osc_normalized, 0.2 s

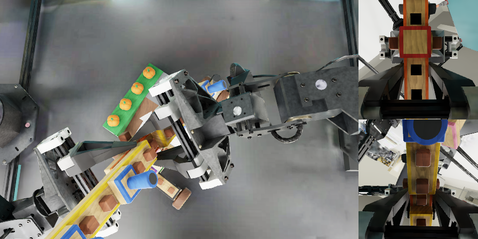R -95 42 337, -16 82 -54, -76 -45 -47, 31. L -119 60 358, 44 -89 12, 76 44 48, 31. Camera -167 -22 774, 25 5 -97, 3 -100 -4

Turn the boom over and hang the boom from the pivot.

[0.004, -0.001, 0.008, 0.005, 0.000, -0.002, -0.50, 0.006, 0.005, 0.005, -0.006, -0.004, 0.003, 1.00]
